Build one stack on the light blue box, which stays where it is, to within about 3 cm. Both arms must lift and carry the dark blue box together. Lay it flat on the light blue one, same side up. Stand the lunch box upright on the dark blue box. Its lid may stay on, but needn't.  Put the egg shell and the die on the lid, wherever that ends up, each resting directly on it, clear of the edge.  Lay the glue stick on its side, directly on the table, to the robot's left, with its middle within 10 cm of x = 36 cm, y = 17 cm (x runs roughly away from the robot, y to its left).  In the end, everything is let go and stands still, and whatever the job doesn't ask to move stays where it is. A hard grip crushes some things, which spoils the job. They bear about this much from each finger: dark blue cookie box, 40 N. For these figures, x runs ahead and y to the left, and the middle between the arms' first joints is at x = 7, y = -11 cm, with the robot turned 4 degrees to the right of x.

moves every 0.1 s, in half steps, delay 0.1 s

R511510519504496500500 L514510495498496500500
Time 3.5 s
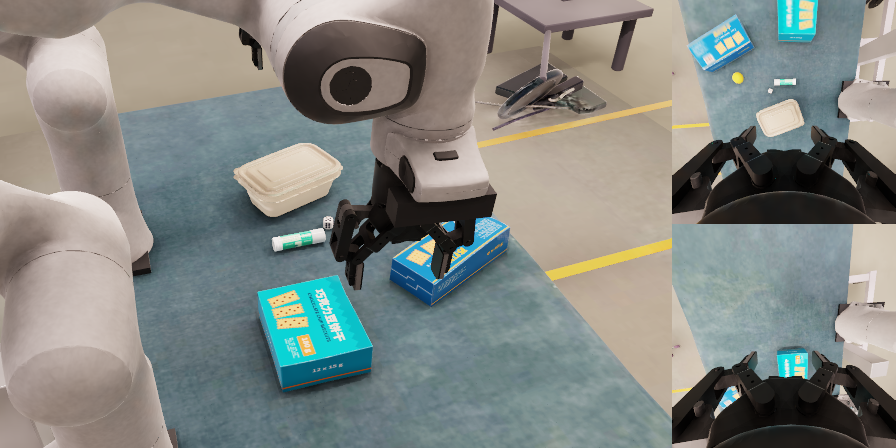C537 R515624391494600501404494474085e407534358 L479619513498600502404499471085e368534476

R523520536506492500500 L527520492496494498500
R541538569512486503494 L551540484492488497494
R555554596516482507494 L572560473486482497494
R573574624519476511489 L595584463482476499489
R590586641521472514494 L612600456480474501494
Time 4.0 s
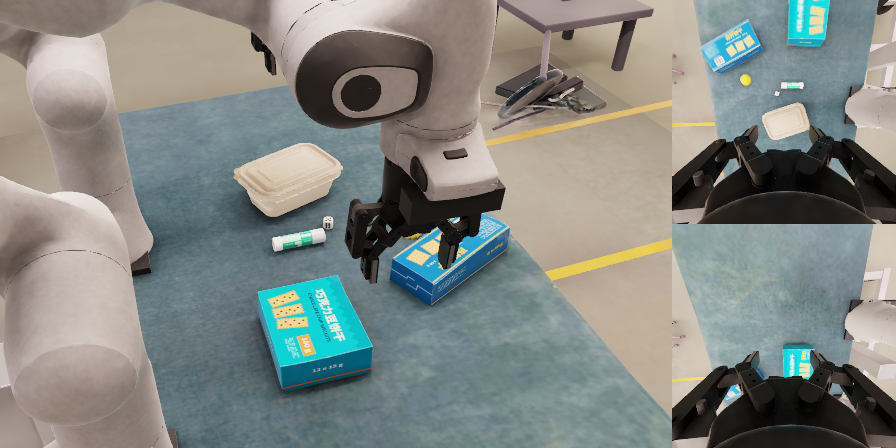C537 R520627399497600506405499468079e413532359 L486621512503600499406503467079e372532478

R601592652523470516489 L626608451480472501489
R607598656523470516494 L634610450478470500494
R609598654521470518489 L640610450478468498488
R609598652521472518495 L642608452478468496494
R611594653521472516489 L642608452478468494488
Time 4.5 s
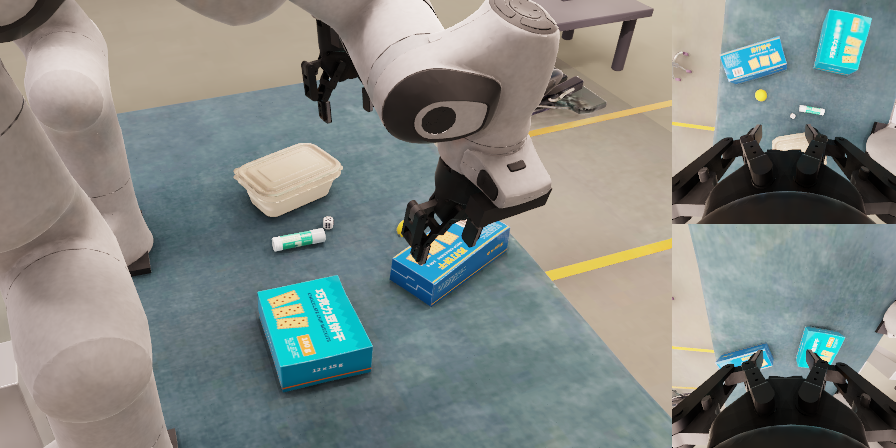C537 R537642429488597519414499449062e447529372 L509640505510599488414503449062e398527486

R611594655523472516495 L640608452478468494494
R611592656523470516489 L634608454480470495489
R607592658523470516495 L630608455482470495495
R592596643521474518491 L611608462484474495493
R581600628519476515500 L595606467486478495500
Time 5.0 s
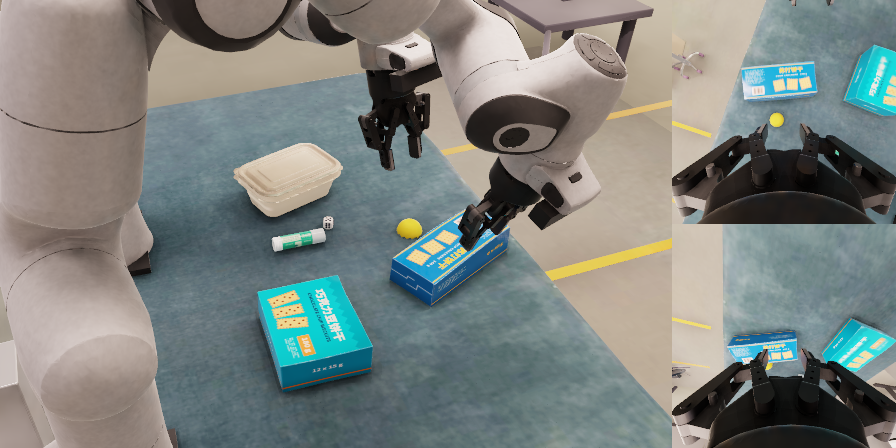C537 R554657455477593528424500435051e475539389 L531657498519596480424502435051e424529491

R556592586513484513500 L566592477490484497500
R536582553509490509500 L541578483494492500500
R518550525508496507500 L525552490
R509522515508498507500 L517530491
R505502510508500505500 L513516491
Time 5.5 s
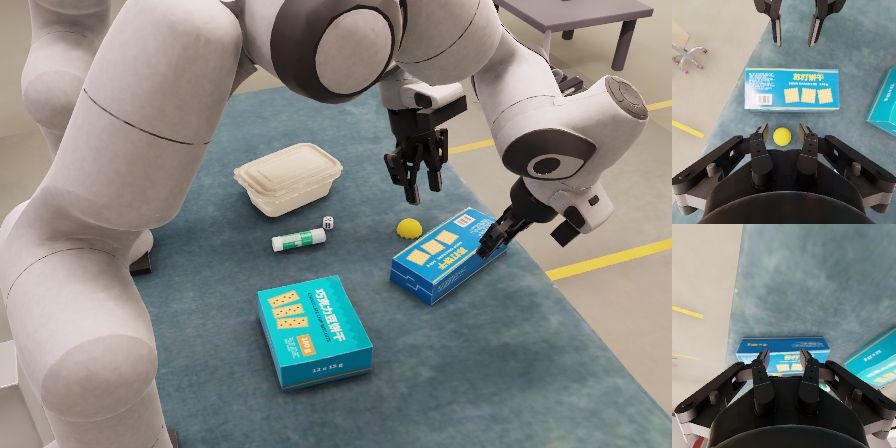C537 R561671464471591528428499430048e490551397 L537669496521596479429500430048e438535493

R503496508508500505500 L511510491
R501498508506500504500 L511510491
R498500506506498504500 L509510491
R498502506506498504500 L509512491
R496502506506498504500 L507512490
R496502506506500504500 L507512490
R496502506506500504500 L507512490
R496502506506500504500 L507512490
R496502506506500504500 L507512490
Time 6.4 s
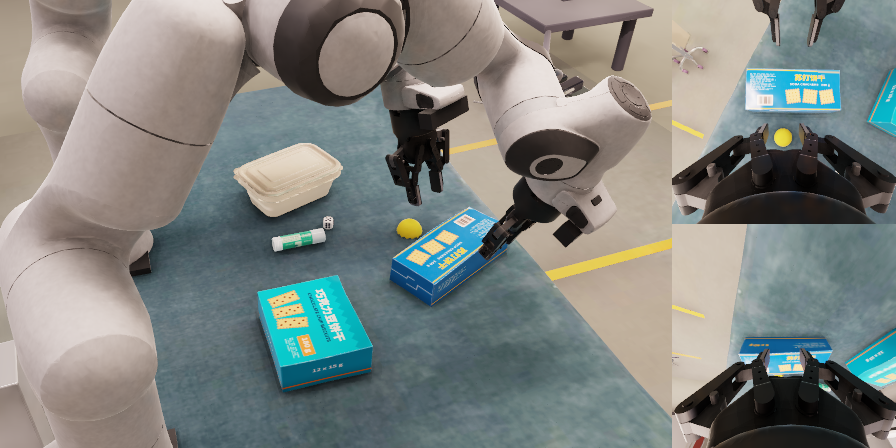C537 R562671465471591529428500430048e490552397 L538669496521595479429500430048e439535493

R496502506506500504500 L507512492
R498502504504498504500 L506512494
R498504502 L506508498
R500504502 L506504498
R502504504 L504500500
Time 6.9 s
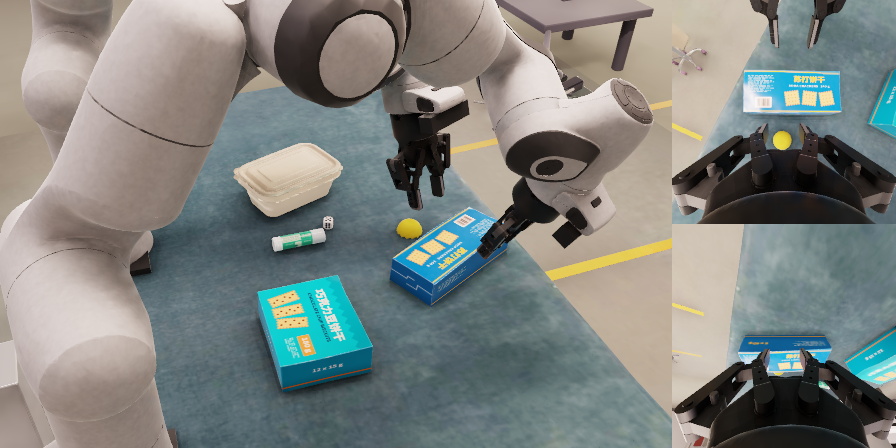C537 R561670465470590530429500430048e490552397 L538670495521595478429500430048e440536493

R502504504
R504504504
R504504502
R504504502
R504504502
R504504504
R504504504
R504504504
R500518502 L498512498
R498530502 L498524496
R498548502 L498544494
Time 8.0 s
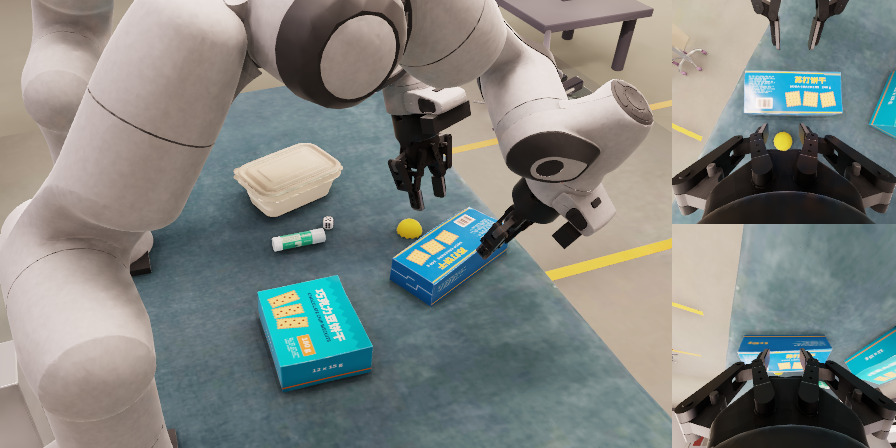C537 R561671465469590530429499430048e491553397 L539671495522595478429500430048e442537493

R500560500 L496560494
R504570502 L496572496
R506574502 L498578498
R501560508 L506562496
R499542512 L514546495
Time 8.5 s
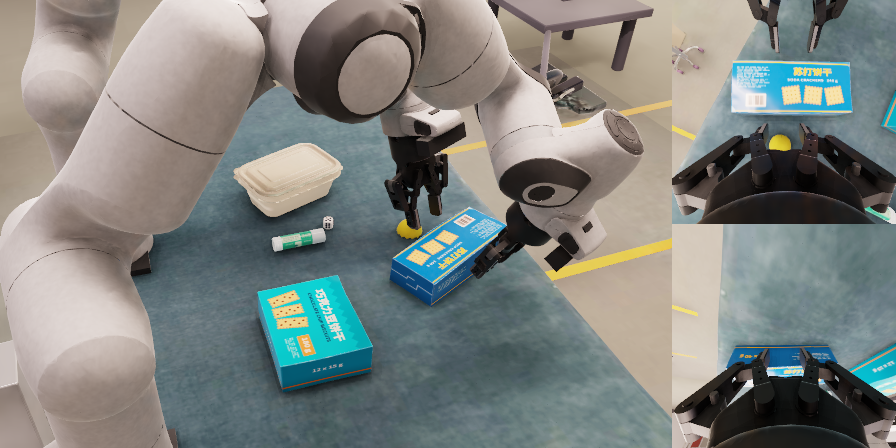C537 R560683465468590530429498429048e494557399 L538682493521595478428500430048e447540494

R497522518 L523524492
R494506522 L525510488
R490500525 L527502484
R486500527 L527500482
R482500527 L528502476
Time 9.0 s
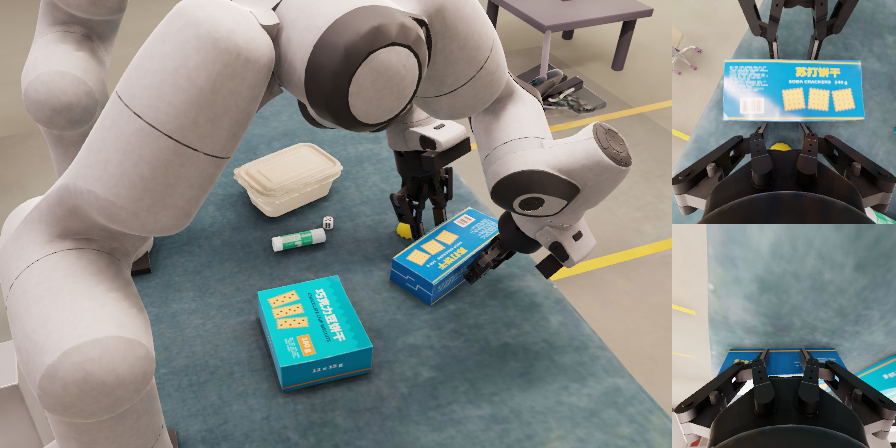C537 R558685468467589531430499429048e495559400 L541685491522595478428500431048e452543494

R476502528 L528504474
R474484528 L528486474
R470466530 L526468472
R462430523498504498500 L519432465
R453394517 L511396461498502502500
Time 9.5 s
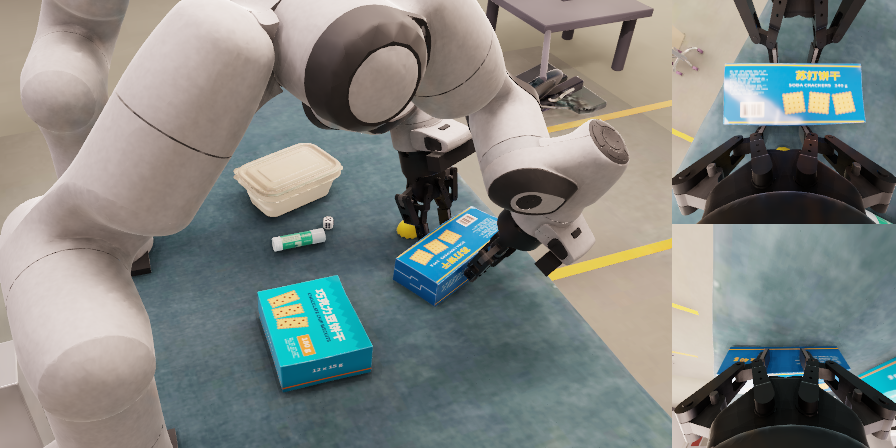C537 R559685469469590532429501430048e493556399 L543684491522595479429501430048e450542493

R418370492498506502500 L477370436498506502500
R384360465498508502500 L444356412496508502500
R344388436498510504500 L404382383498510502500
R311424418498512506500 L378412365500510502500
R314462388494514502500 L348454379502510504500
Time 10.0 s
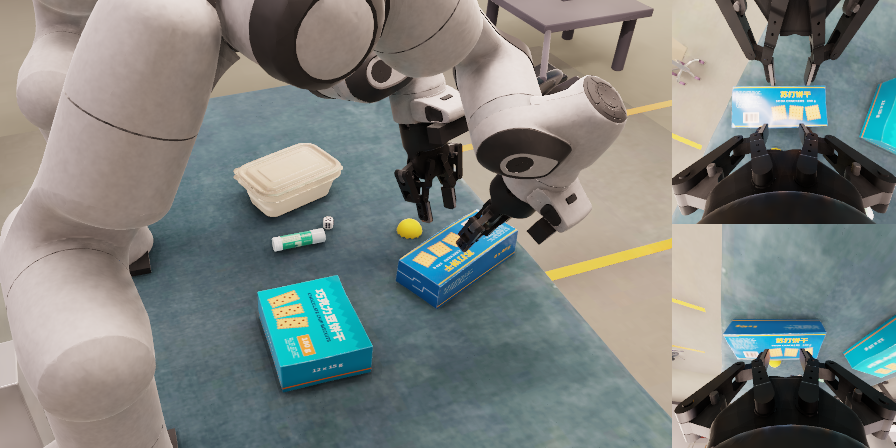C537 R546665465469589535427501432048e481544393 L539665477522594475424501435048e437534488

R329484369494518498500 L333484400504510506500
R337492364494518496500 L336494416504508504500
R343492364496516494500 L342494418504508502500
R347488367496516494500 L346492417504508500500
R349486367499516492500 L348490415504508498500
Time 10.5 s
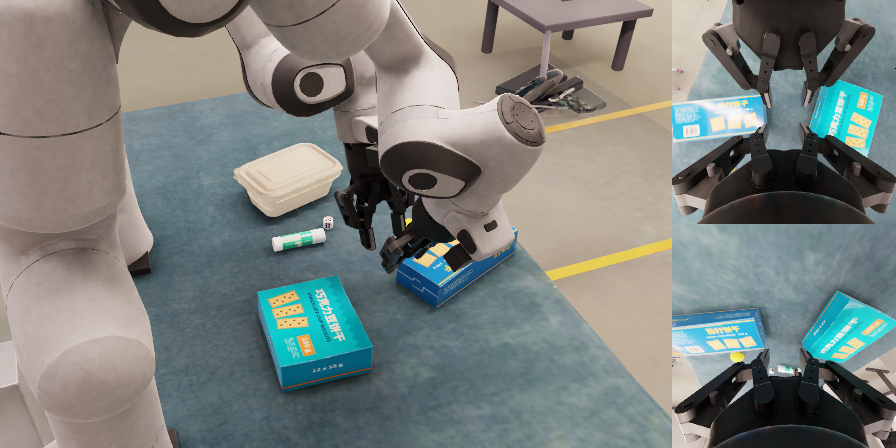C537 R521665447470589535421497439048e462532383 L515664458517595473419498442048e421528483

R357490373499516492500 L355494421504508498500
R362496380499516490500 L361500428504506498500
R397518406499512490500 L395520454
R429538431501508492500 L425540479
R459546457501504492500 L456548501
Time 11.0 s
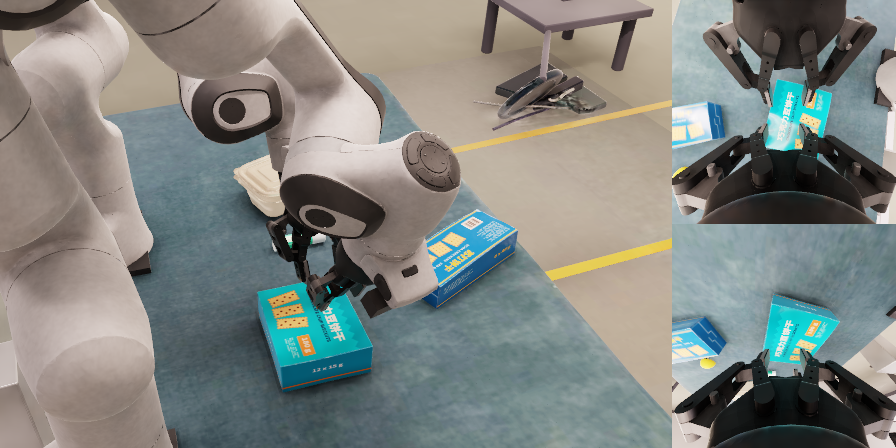C537 R499666429474589537416498445048e441527372 L494665440516595472415499447048e409526479

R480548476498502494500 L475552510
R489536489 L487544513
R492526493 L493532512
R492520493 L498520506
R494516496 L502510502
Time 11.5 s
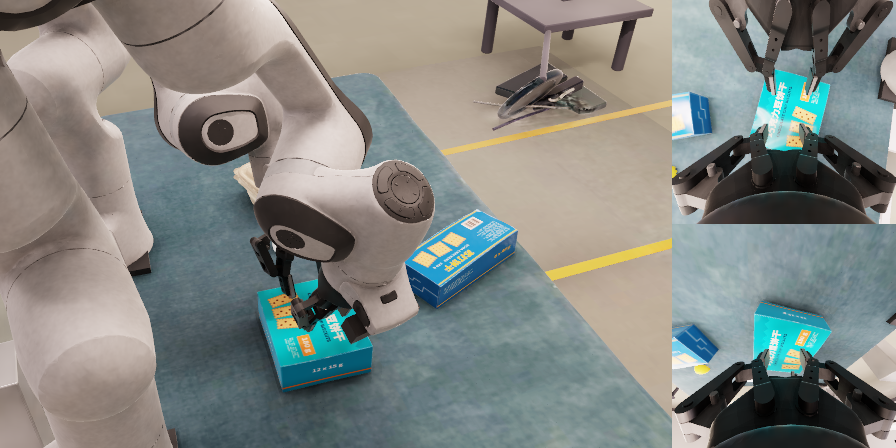C537 R496671425476589538416500446048e440527371 L489671441517595474416500446048e412527478

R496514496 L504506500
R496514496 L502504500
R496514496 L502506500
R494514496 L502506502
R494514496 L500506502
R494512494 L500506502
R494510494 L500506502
